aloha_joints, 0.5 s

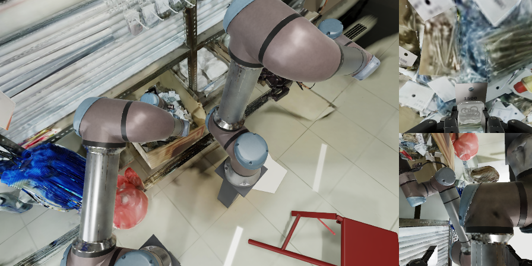R joints -12 -85 114 -40 -82 -178, 136 -425 498, 34 92 -17, -94 34 0, 87. L joints 36 -30 92 -182 -90 1, 564 -297 97, 30 -41 -86, 81 59 0, 32. Camera -88 97 1160, 33 -34 -88, -72 -69 0
[0.630, -0.529, 1.603, -3.170, -1.571, 0.011, 0.36, -0.213, -1.477, 1.984, -0.692, -1.436, -3.104, 1.00]

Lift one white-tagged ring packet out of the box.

[0.555, -0.705, 1.826, -3.135, -1.508, -0.181, 0.01, -0.213, -1.477, 1.984, -0.692, -1.436, -3.104, 1.00]
